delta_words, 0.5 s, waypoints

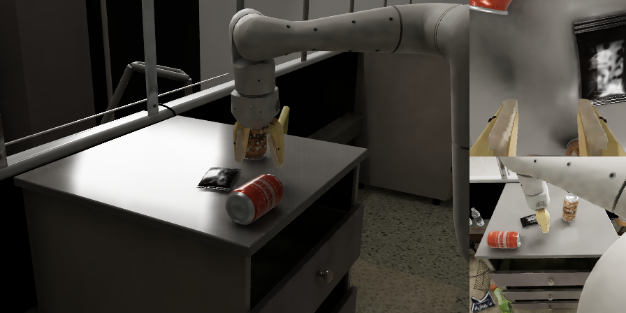R 50 402 1103, 6 99 12, -92 1 39, 69. Camera 448, 0 34 94, 100 0 0

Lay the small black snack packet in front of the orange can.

R left 79 up 10 near 10 tipnear 7 ccw 8 tipleft 3 open 20
